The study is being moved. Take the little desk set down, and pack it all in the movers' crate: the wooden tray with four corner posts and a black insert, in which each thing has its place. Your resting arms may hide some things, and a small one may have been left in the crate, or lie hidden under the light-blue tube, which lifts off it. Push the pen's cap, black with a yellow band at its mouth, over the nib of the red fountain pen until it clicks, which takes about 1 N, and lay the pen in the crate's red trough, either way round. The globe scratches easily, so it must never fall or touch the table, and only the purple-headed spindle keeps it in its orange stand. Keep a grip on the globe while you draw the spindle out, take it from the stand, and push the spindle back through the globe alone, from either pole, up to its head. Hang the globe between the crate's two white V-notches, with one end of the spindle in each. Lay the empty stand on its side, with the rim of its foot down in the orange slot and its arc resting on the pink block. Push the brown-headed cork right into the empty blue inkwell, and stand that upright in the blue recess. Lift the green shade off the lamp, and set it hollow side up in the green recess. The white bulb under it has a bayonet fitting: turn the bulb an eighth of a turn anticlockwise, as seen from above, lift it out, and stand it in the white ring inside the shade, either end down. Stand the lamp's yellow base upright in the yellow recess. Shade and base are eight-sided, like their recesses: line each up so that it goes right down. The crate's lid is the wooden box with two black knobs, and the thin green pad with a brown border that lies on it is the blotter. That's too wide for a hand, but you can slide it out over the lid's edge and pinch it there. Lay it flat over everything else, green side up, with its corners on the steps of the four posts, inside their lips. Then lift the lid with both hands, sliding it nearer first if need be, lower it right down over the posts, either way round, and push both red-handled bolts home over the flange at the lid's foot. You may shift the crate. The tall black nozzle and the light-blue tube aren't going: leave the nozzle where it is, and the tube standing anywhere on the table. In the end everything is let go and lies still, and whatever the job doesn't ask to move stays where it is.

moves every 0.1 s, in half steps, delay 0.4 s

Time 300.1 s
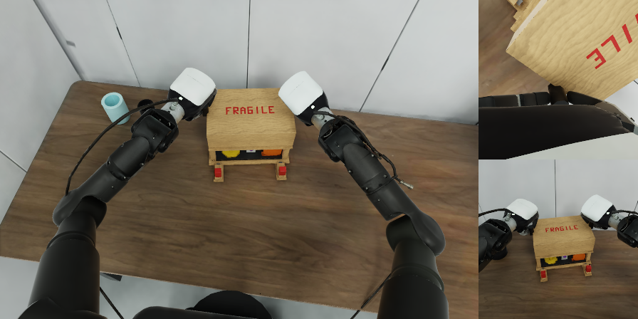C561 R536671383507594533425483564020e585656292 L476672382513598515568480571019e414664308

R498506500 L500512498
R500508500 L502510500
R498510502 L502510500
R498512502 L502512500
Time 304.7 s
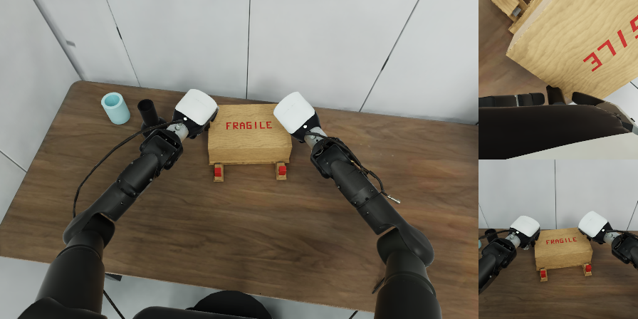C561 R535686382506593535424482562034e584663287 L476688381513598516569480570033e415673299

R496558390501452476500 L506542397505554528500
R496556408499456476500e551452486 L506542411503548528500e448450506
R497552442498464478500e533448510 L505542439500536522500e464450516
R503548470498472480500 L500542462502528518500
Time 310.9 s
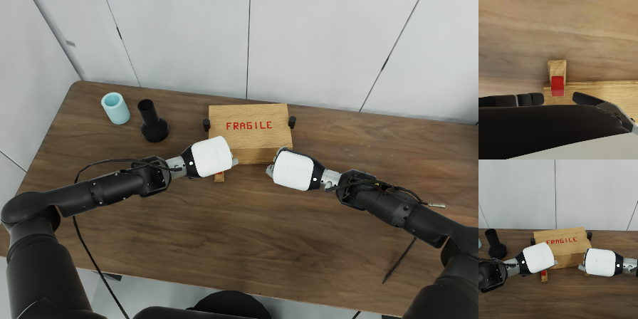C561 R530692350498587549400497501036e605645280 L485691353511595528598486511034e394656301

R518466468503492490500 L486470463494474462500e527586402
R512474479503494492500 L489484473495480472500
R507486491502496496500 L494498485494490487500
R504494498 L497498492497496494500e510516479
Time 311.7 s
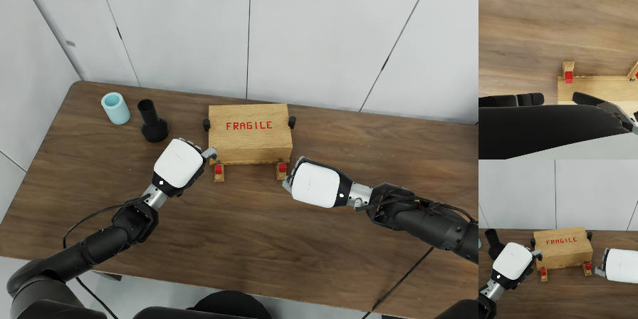C561 R536676334499586551400500497036e617633269 L479676344546582534565443549034e394677274

hold
hold
hold
hold
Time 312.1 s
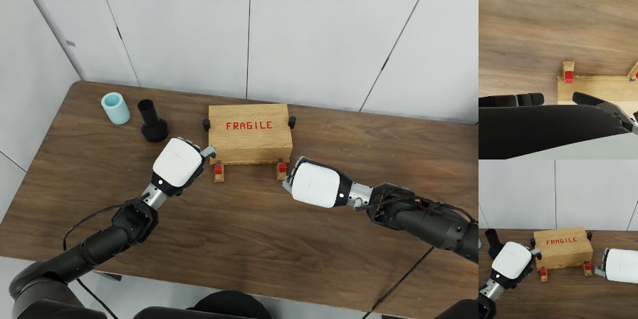C561 R536675334499586551400501497036e617633269 L479676343547582534565442549034e395677273

hold
hold
hold
hold
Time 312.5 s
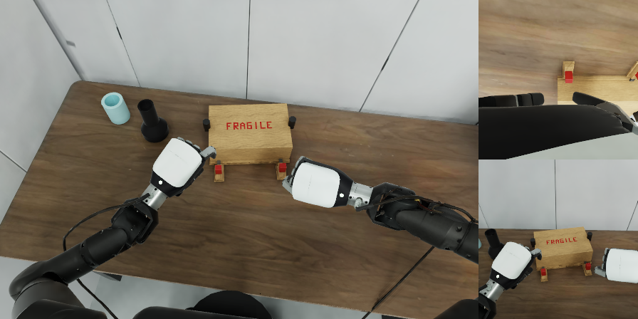C561 R536675334499586551400501497036e617632269 L479676343547582534565442549034e395677273

hold
hold
hold
hold
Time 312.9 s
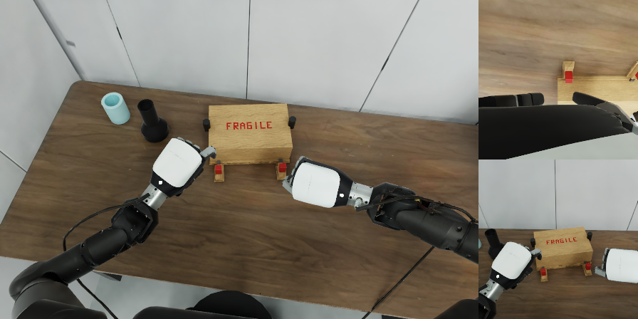C561 R536675334499586551400501497036e617632269 L479675343547582534565442549034e395677273

hold
hold
hold
hold
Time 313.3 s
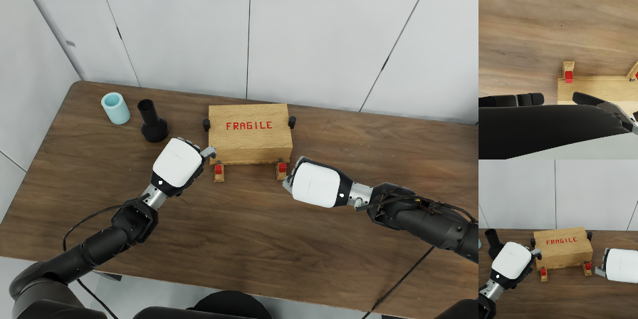C561 R536675334499586551400501497036e618632269 L479675343547582534565442549034e395677273

done
